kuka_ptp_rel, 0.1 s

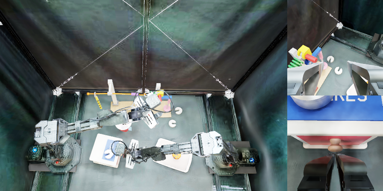R joints 2 29 0 -17 27 27, 1 108 50, 11 55 -83, 98 -19 0, 0. L joints 9 9 -21 23 51 -28, 156 -68 371, 43 -70 -57, -86 -52 -1, 41. Camera -210 14 1242, 45 -1 -89, 1 -100 2

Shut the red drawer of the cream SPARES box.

R: PTP_REL {A1 0.25, A2 -1.65, A3 1.61, A4 -0.20, A5 0.10, A6 0.35}
